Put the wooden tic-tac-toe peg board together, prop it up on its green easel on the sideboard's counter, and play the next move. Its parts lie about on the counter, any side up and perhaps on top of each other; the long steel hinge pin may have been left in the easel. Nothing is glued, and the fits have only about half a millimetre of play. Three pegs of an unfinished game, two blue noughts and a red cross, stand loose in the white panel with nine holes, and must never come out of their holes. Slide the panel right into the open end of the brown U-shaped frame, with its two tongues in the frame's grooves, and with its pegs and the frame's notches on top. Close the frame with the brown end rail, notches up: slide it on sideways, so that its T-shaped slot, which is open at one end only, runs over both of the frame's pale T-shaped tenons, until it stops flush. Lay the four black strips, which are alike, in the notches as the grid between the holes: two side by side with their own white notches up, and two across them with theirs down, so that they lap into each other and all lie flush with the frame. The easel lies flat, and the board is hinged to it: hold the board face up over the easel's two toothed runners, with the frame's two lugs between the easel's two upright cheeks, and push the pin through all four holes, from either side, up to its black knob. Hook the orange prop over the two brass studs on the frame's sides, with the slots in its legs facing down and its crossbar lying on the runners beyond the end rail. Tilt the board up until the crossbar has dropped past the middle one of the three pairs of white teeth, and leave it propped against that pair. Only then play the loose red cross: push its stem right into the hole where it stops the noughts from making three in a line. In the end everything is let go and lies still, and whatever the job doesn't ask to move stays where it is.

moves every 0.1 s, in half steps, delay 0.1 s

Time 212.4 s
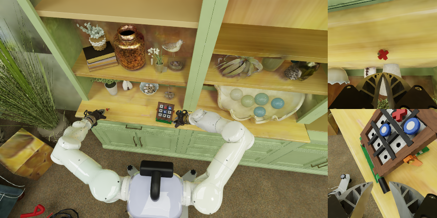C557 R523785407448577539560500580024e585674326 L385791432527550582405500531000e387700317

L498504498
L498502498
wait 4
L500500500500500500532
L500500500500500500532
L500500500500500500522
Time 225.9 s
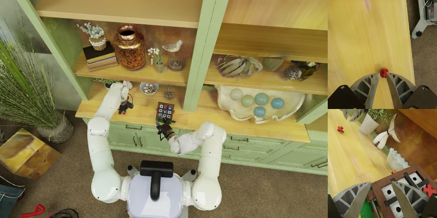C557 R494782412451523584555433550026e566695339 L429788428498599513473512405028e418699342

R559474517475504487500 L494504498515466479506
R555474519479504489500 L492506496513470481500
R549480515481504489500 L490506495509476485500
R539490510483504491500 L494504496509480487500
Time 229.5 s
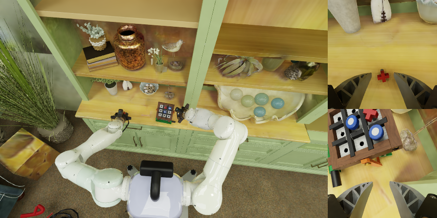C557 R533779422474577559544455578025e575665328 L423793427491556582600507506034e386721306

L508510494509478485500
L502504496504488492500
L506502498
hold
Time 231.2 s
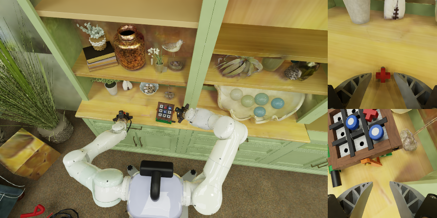C557 R533779422474577559544455578025e575665328 L422800430486555582599499517034e390727309

L500506502
L498502500500500500466
L498502500500500500466
L498502500500500500479
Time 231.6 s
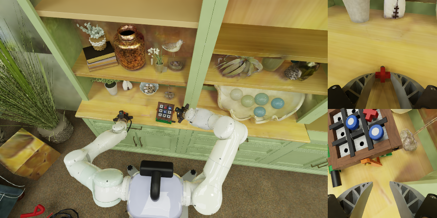C557 R533779422474577559544455578025e575665328 L423801431487556582599499517022e391728309

L498502500500500500479
L498502500500500500479
L502486500
L508470498
L510456499
L510454501
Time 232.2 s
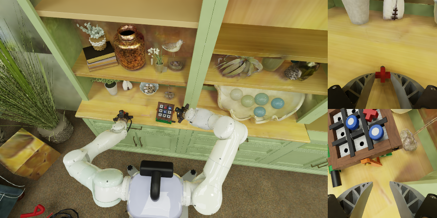C557 R533779422474577559544455578025e575665328 L424797430487556582599499516022e390727309

L504470502
L502488502
hold
hold
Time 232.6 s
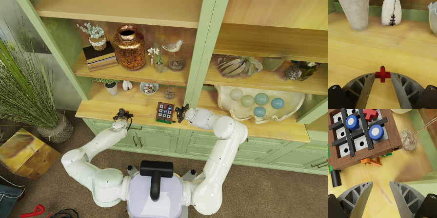C557 R533779422474577559544455578025e575665328 L424794430487555582599499516022e389725309

R511500485 L512496497498506508490
R522498469 L522494495499512514490
R532496460 L542490492497520522490
R530496458 L549492489496526528490
R530496458 L552488493497524524490
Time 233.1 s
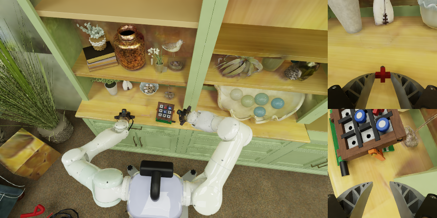C557 R537779415474577559544455578025e579662324 L430792429488556582599515504022e390725310

R530496458 L542492494497520520490
R530496460 L536492494497516518490
R530496458 L532492494499514516490
R519498475 L538492494497518518490
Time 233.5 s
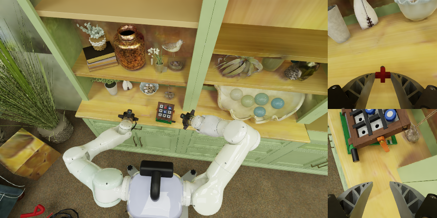C557 R543778406474577559543455578025e583659320 L437791427490556582595529491022e391724313

R508500492 L542492492495522522490
L540490494499520520490
L534492494499514514490
L534496492497516516490
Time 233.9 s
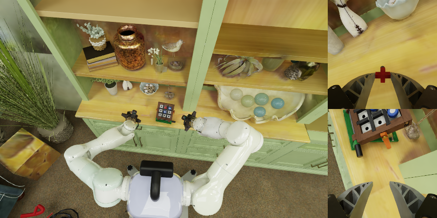C557 R544778405474577559544455578025e584659318 L443790425493557582588542479022e392723315

L538490494497520520490
L542492494497520520490
L542490494497518518490
L538494494497516516490
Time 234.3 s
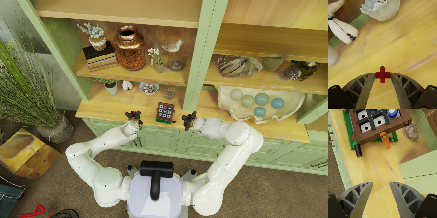C557 R544778405474577559544455578025e584659318 L450789424494558581578553467022e394722318

L534492494499516516490
L538492492497520520490
L544492491497522522490
L542490494499518518490
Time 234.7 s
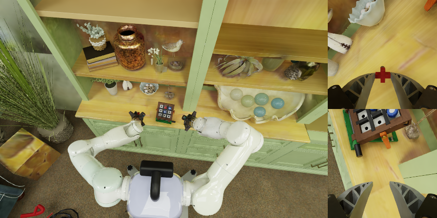C557 R544778405474577559544455578025e584659318 L456788423496559580564563457022e396720321

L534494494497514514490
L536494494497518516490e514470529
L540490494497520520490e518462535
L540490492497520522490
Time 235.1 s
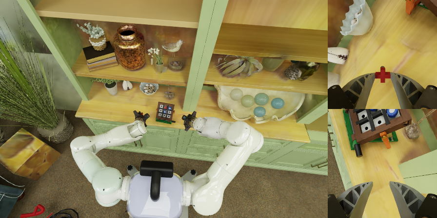C557 R544778405474577559544455578025e584659318 L462787421497561579550569448009e399717326

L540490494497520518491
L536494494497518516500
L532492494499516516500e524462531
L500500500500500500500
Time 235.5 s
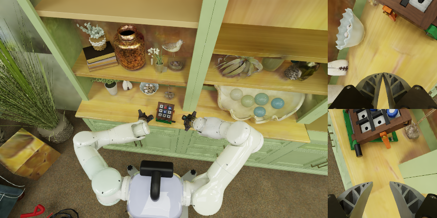C557 R544778405474577559544455578025e584659318 L469787419499563578535573441000e401712330

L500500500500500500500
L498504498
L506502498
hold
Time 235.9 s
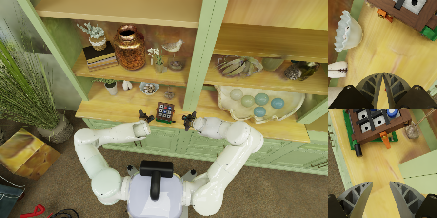C557 R544778405474577559544455578025e584659318 L469787419499563578535573441000e402710332

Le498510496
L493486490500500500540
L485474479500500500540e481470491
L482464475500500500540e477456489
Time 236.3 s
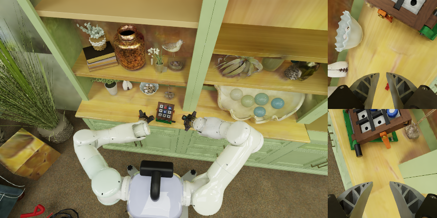C557 R544778405474577559544455578025e584659318 L467785417499563577535573441029e401709330

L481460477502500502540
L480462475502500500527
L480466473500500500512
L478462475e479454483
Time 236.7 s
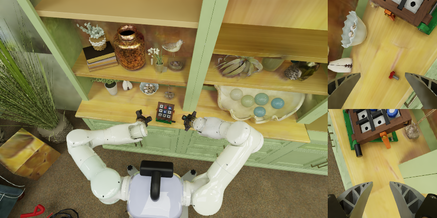C557 R544778405474577559544455578025e584659318 L464778412499563577534573441069e396702328

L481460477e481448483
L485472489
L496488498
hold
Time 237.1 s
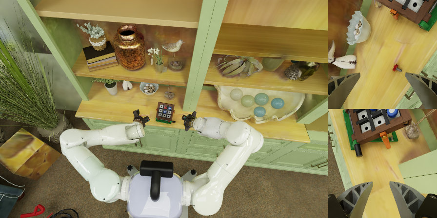C557 R544778405474577559544455578025e584659318 L461773409499563578535573441069e393697325

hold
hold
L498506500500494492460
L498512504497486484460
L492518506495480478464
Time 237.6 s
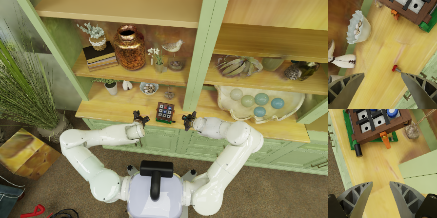C557 R544778405474577559544455578025e584659318 L461774409499564577541570442037e394698325

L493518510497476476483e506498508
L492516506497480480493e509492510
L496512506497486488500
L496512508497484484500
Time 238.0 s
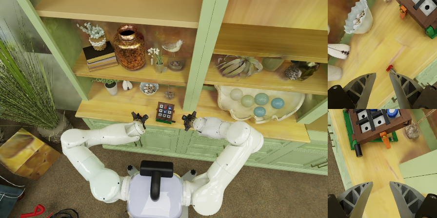C557 R544778405474577559544455578025e584659318 L460777410497566575559562448020e394699326

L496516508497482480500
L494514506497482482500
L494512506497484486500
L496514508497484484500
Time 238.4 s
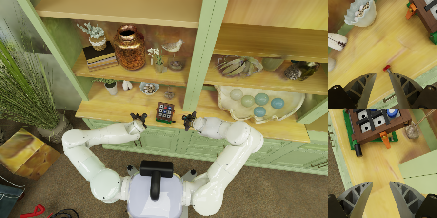C557 R544778405474577559544455578025e584659318 L459780411497568573572552454020e394701326

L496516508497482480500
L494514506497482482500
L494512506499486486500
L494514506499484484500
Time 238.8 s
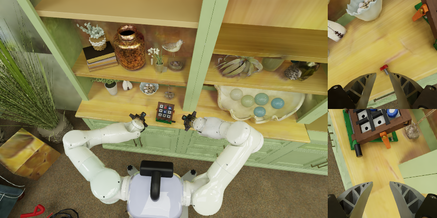C557 R544778405474577559544455578025e584659318 L459783413497570572583542463020e395703326

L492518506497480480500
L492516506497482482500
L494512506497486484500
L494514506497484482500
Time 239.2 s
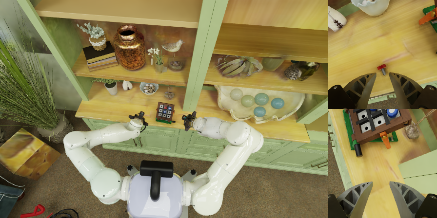C557 R544778405474577559544455578025e584659318 L458786413498572570591530472020e394705326

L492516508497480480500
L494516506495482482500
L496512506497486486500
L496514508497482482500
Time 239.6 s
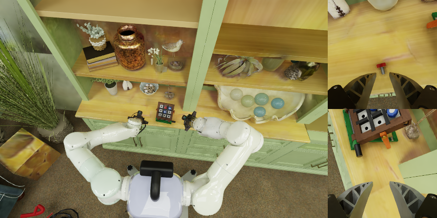C557 R544778405474577559544455578025e584659318 L457788415498573568597517484020e394707325

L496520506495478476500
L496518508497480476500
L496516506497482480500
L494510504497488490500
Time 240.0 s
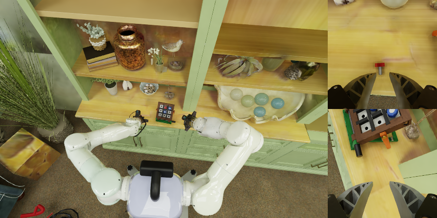C557 R544778405474577559544455578025e584659318 L457792416501575566600501498020e394709325

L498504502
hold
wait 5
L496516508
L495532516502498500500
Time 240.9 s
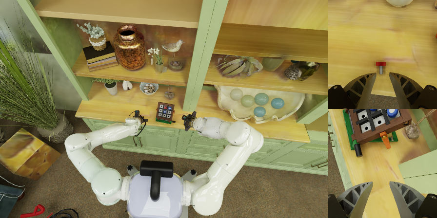C557 R544778405474577559544455578025e584659318 L456793417500575566600500500020e395710325

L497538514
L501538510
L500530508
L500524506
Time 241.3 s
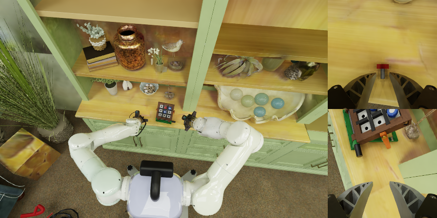C557 R544778405474577559544455578025e584659318 L456800420500575566600500501020e397712326

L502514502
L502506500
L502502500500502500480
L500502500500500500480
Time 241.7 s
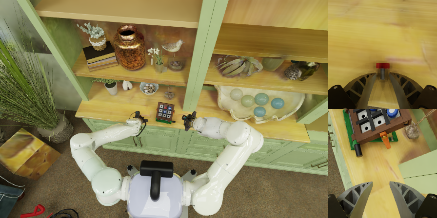C557 R544778405474577559544455578025e584659318 L456801420500575566600500501008e398713327

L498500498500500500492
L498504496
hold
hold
